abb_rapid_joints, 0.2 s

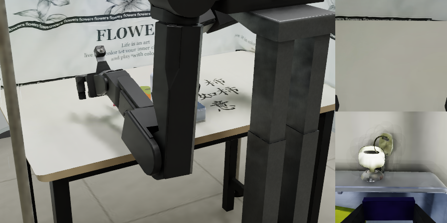R joints -67 -2 101 -91 -18 78 36, 246 70 38, -10 1 -100, 1 100 0, 43. L joints -4 -6 2 106 5 1 -33, 443 245 77, 93 3 -35, 3 -100 -2, 99. Camera -872 683 601, 81 -42 -41, -46 -89 0
T_ROB_R: MoveAbsJ [-66.7,-2.1,100.6,-91.1,-17.9,78.4,35.5], vmax, fine, tool0;
T_ROB_R: g_MoveTo 43.2;
T_ROB_L: MoveAbsJ [-4.0,-5.8,1.7,105.8,4.7,1.2,-32.5], vmax, fine, tool0;
T_ROB_L: g_MoveTo 98.7;

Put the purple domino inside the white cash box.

T_ROB_R: MoveAbsJ [-66.8,-2.4,103.1,-89.9,-14.9,75.3,31.2], vmax, fine, tool0;
T_ROB_R: g_MoveTo 39.4;
